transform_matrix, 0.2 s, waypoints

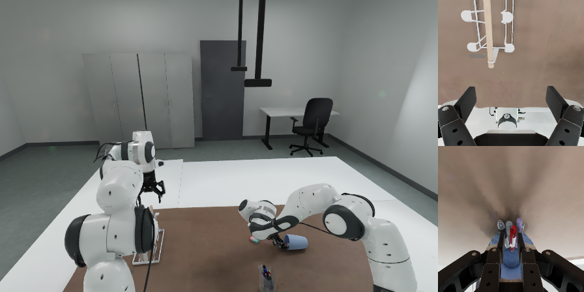R 534 -233 33, 0 -65 -76, 100 -5 4, 21. L 513 436 337, -15 -3 -99, 5 -100 3, 88. Camera -411 180 976, 93 -7 -36, -7 -100 0
right matrix: 0.066 0.998 0.002 0.534 0.756 -0.049 -0.652 -0.233 -0.651 0.045 -0.758 0.033; gripper: 0.021
left matrix: 0.987 0.051 -0.151 0.513 0.047 -0.998 -0.035 0.436 -0.152 0.027 -0.988 0.337; gripper: 0.088

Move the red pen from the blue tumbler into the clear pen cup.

right matrix: 0.084 0.996 0.015 0.538 0.760 -0.054 -0.648 -0.231 -0.644 0.066 -0.762 0.026
